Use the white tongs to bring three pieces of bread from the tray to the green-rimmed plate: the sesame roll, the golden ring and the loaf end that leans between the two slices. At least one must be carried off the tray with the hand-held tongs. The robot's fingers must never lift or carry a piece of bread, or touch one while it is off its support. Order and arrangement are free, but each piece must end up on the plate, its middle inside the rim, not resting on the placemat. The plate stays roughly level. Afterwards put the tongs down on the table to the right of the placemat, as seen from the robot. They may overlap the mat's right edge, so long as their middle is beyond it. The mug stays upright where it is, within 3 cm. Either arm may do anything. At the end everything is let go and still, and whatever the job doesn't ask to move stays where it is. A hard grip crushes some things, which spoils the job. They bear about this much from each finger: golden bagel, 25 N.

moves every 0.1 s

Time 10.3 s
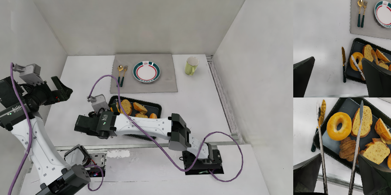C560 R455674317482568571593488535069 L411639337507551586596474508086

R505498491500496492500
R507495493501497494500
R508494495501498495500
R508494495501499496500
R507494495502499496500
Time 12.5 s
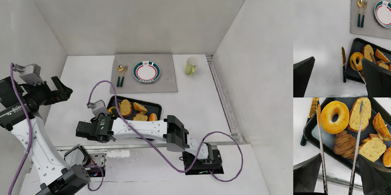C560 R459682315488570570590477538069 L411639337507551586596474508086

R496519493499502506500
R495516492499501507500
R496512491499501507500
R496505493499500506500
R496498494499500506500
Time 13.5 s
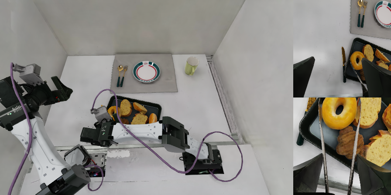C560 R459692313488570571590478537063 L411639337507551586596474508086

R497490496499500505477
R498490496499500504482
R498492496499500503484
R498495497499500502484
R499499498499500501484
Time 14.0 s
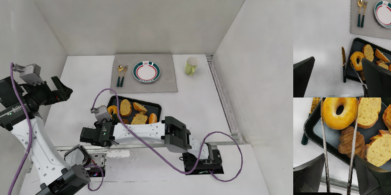C560 R458690312485569571591482537057 L411639337507551586596474508086

hold
hold
hold
hold
hold
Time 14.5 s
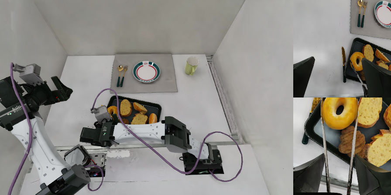C560 R458690312485570570591483537057 L411639337507551586596474508086

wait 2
R500494501
R500486501
R500472501
R500458501
R502451504
R507455507
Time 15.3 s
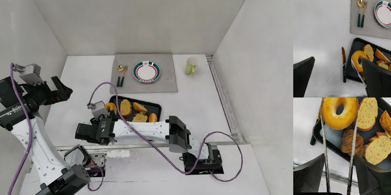C560 R456678312482569570592487537057 L411639337507551586596474508086

R519470521500497496490
R528481534499496495490
R537491553499493496490
R538492570499493499490
R536493579500490503490
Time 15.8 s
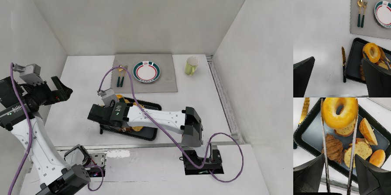C560 R470672327484572568590483540057 L411639337507551586596474508086

R531493581500487505490
R528496581500484505490
R525496581500482506490
R524496582500481506490
R525496581500480506490
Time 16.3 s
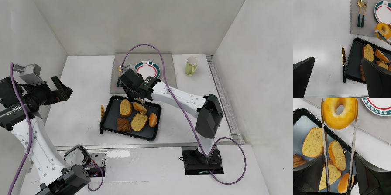C560 R489672359476574563587488547057 L411639337507551586596474508086

R526494580501480506490
R526494580501479506490
R523494581501479506490
R519496584501479506490
R517502575500480504490
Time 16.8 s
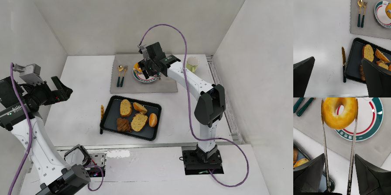C560 R506668391465572560582493557057 L411639337507551586596474508086

R518508564498481503490
R513517546497483502490
R509523535496485502490
R502534521497487502490
R496540514497489502490
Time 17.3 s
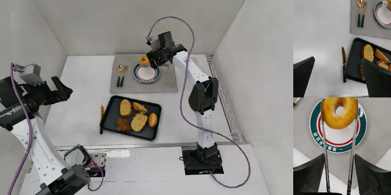C560 R515672407459573554576495565057 L411639337507551586596474508086

R494543509499491502490
R493545509500493503490
R492541510501494503490
R492531511502495504490
R491518514504495504490
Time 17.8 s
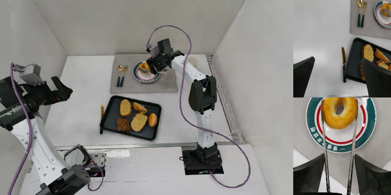C560 R515683406458575550574496568057 L411639337507551586596474508086

R492513513503495504490
R493512511502495504490
R493513509501496503490
R493514509501496503490
R493514508501496503490
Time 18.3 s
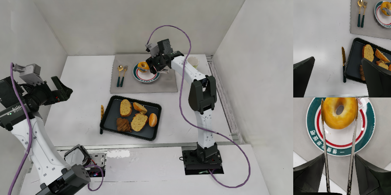C560 R514683408456574551573496569057 L411639337507551586596474508086

R495513507501496503490
R497509505500497502490
R500503503
hold
R500498500
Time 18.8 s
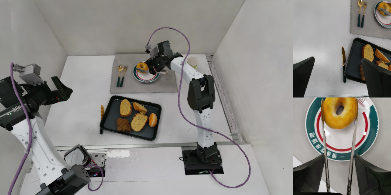C560 R513687409453573550570497571057 L411639337507551586596474508086

R500498500
R500498500
R500498500
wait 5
R500498500500501500514
R500499500500501500506
R500497500
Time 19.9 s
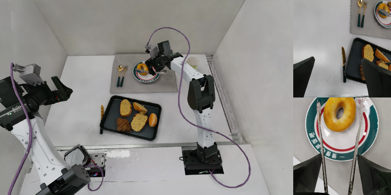C560 R513687409453573550570497571067 L411639337507551586596474508086

R501496500500501500494
R501484500
R501472500
R500460499
R501457496499501499506
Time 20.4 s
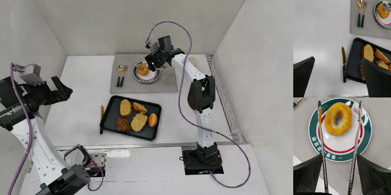C560 R512676411451569553570495571066 L411639337507551586596474508086

R502467479495499497500
R503480462491498494500
R502496437488495491500
R498493416488492490500
R495483402491490490490
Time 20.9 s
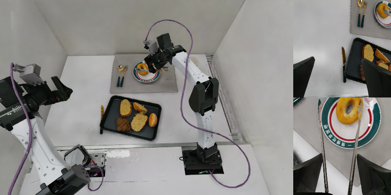C560 R512672397454577543567499574064 L411639337507551586596474508086

R494474400495488491490
R496479403497489491488
R500493404495490490492
R503507407493491488494
R504515410492492487500
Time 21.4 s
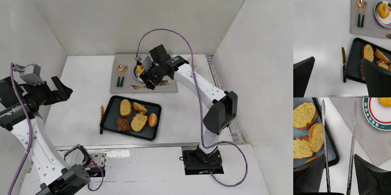C560 R507665362453582533553496585055 L411639337507551586596474508086

R506517423493494488500
R508515435494496490500
R511511457496499492506
R512508472497501494500
R513506484498503495500
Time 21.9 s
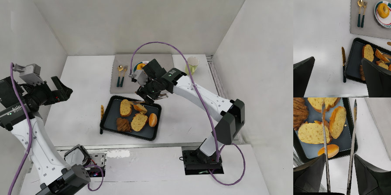C560 R506667344456586526545497589055 L411639337507551586596474508086

R513506488498503495500
R512505489498502496500
R511504489498502496500
R510504488498501496500
R510504488498501496500
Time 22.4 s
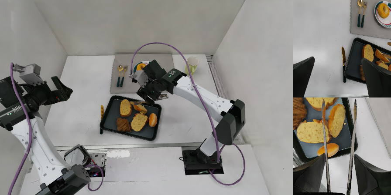C560 R507668343458587526547496588055 L411639337507551586596474508086

R509503490498501497500
R507502493498501497500
R504502497
R502502499
hold
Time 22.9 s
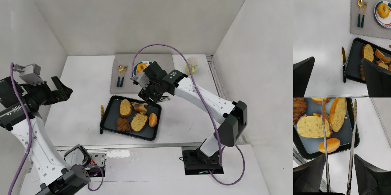C560 R509668341461589525548496588055 L411639337507551586596474508086

hold
R498501501
R498501501
R498501501
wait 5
R499505501
R499509501
R500517501500498501500
R500525501
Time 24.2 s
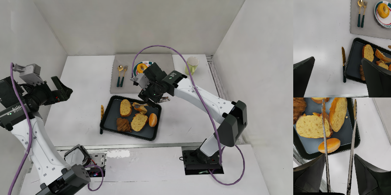C560 R509671340462589524548496588055 L411639337507551586596474508086

R501527500
R500524502501497502500
R499519503502497503500
R499514504502497504500
R499509504502498504500
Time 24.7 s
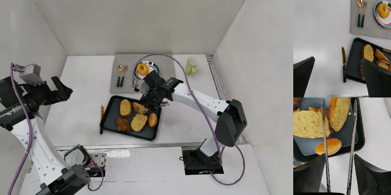C560 R510681339463590522546497589054 L411639337507551586596474508086

R499505504502498504500
R498501504502498504500
R499499503502498503500
R500498503502499503490
R501499502501499502490
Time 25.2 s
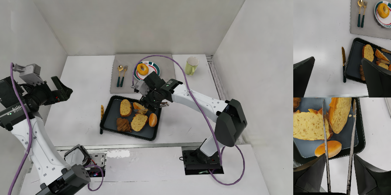C560 R510682340462590523546497589051 L411639337507551586596474508086

R501499502501499502463
R501498502501499502467
R502498502501499502476
R503500499500499501484
R502500499500499501484
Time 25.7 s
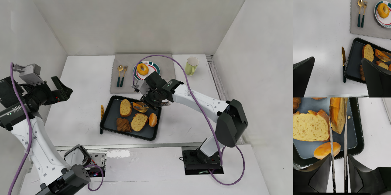C560 R510682340460588523545497589032 L411639337507551586596474508086

R501499499500500500484
R501499499
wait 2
R501493499
R501486499
R500473499
R500460500
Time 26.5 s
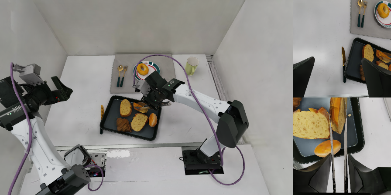C560 R511680340460589523545497589031 L411639337507551586596474508086

R499452506501502501490
R499451511502504501490
R503464528504510500490
R507478543506516499490
R510494563508524498490
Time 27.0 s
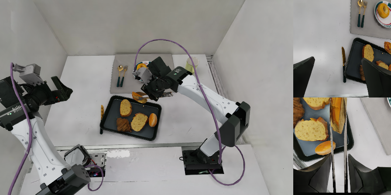C560 R510664347459586530551494586031 L411639337507551586596474508086

R511506576509529496490
R508507585511532496490
R505502591515533497490
R504497593518534496490
R506495593519534495490
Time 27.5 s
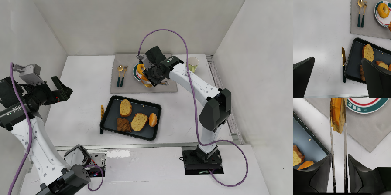C560 R513668374479585549576483563031 L411639337507551586596474508086

R508497588517533494490
R510500582516532493490
R513510562512527493490
R514520544508522493490
R513529523505516494490
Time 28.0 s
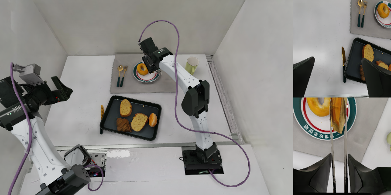C560 R514673398499578563588471537031 L411639337507551586596474508086

R509530516504511496490
R506525513505508498490
R504523512506506499490
R503513513506506499490
R502503513507506500490
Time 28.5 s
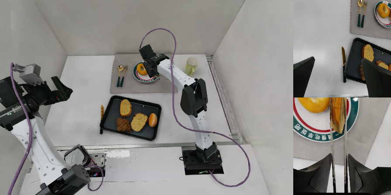C560 R515683399504579561589469534031 L411639337507551586596474508086

R502497512507505500490
R502497511506505500490
R503498510506505499490
R503497509505505499490
R503497509505505499490
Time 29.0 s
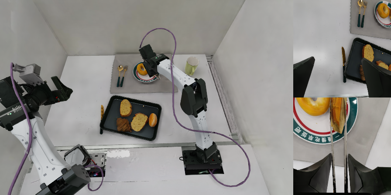C560 R515683400505577563590469532031 L411639337507551586596474508086

R503498508505504499490
R502499507504503499490
R501500505
R501502501
R500504499
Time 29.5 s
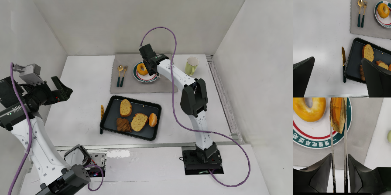C560 R515681402507574567590467527031 L411639337507551586596474508086

R500505499
R500505499
R500505498
R499505498
R500504499
R500502500
hold
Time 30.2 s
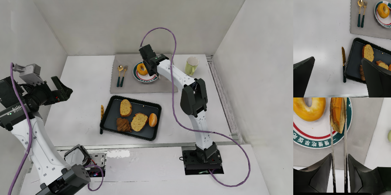C560 R515682402508574566590467527031 L411639337507551586596474508086

hold
hold
hold
hold
R499500499499499501514
R499500499499500501506
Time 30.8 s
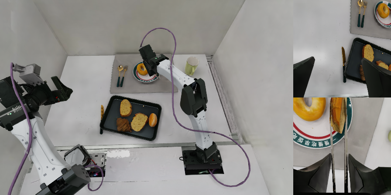C560 R515683402508575566590467527037 L411639337507551586596474508086

R499499499
R499497500499500500494
R499487500
R499476500
R500465499
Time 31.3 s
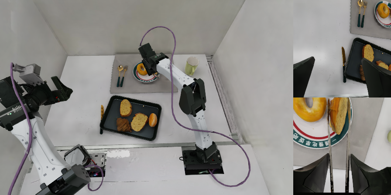C560 R515680403507575566590467528040 L411639337507551586596474508086

R501459496500500501506
R502465483498501501500
R503474469496503501500
R503486446493505502500
R501483428493507504500
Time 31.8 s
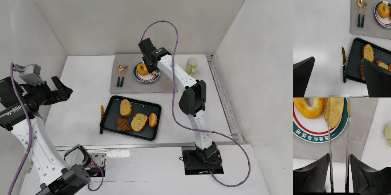C560 R515674397509578562591469526040 L411639337507551586596474508086

R497476410495509507514
R495467406498512510500
R497470405499515510500
R502478405498517509490
R505486405496518508489
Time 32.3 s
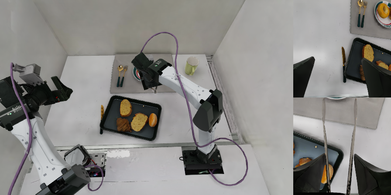C560 R510667362506583556596480520051 L411639337507551586596474508086

R507491403495518507490
R509494404495518506500
R510497405496519506500
R513502413496518505500
R515507421496518504507
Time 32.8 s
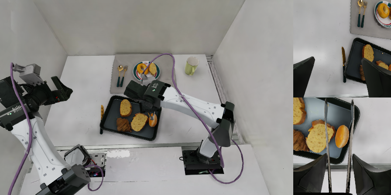C560 R507667329504587549599490509048 L411639337507551586596474508086

R516508440498516502500
R516507455499514501500
R516503473500511500500
R517500484500509499500
R517497492501506498500
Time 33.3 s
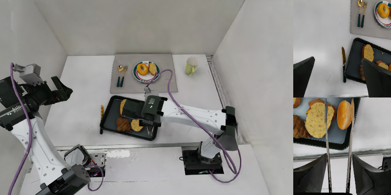C560 R506670313506589545600495495048 L411639337507551586596474508086

R517496494501503498500
R517496495501501497500
R516496495501501496500
R515496495501500497500
R515496495501500496500
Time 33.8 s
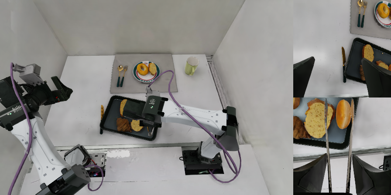C560 R507670312507589545600496493048 L411639337507551586596474508086

R514496496501500496500
R511497498501500497500
R507499501
R503501501
hold
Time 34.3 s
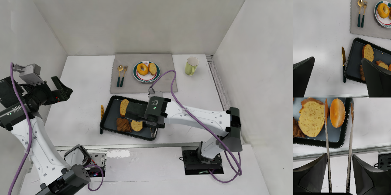C560 R510669311509588546600493493048 L411639337506551586596474508086

hold
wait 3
R498505499
R497510497
R496517495501501501500
R493522493502501503500
